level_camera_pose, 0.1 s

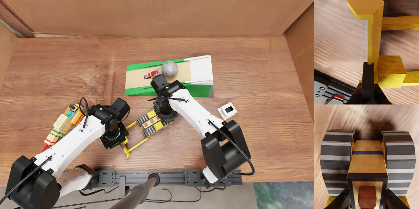R 20 771 212, -17 98 -9, 51 1 -86, 31. L -163 770 93, 6 97 -23, 82 8 56, 8. Camera 850, 0 95 33, 100 0 0
R505693303483598491551501414031 L459692273506597477582508556008

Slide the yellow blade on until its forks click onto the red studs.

R502693301478597487552500414000 L466692278512597481584500554000
